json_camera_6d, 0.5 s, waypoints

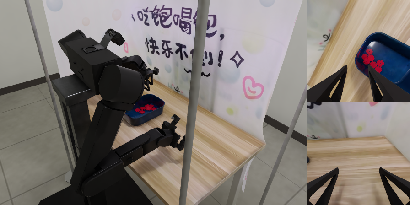R 132 147 1178, 73 -1 69, 61 47 -64, 99. L -24 -93 1450, 44 73 53, -32 68 -66, 51. Camera 877, 0 -83 -56
{"right": {"position": [0.132, 0.147, 1.178], "rotation": [0.313, -0.884, -0.347, 0.610, 0.467, -0.641], "gripper": 0.099}, "left": {"position": [-0.024, -0.093, 1.450], "rotation": [0.838, -0.122, -0.531, -0.321, 0.678, -0.661], "gripper": 0.051}}

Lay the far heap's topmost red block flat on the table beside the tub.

{"right": {"position": [0.132, 0.147, 1.177], "rotation": [0.312, -0.884, -0.349, 0.609, 0.468, -0.641], "gripper": 0.100}, "left": {"position": [-0.032, -0.060, 1.435], "rotation": [0.702, 0.361, -0.613, -0.703, 0.489, -0.517], "gripper": 0.043}}
